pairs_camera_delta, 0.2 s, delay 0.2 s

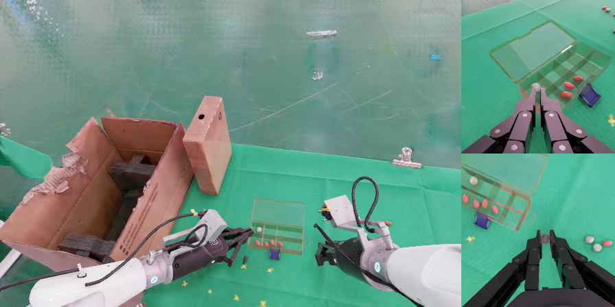R 223 220 663, -5 21 98, 96 -25 10, 12. L 46 207 728, 76 -9 64, 57 57 -59, 4. Camera 725, -12 -65 -75

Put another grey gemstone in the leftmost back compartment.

R: position x=-59 y=-14 z=+23 rotation rx=+5.7 ry=-6.3 rz=-4.0 grip=-12 | L: position x=-2 y=+6 z=+3 rotation rx=-0.4 ry=-0.4 rz=+0.6 grip=-1
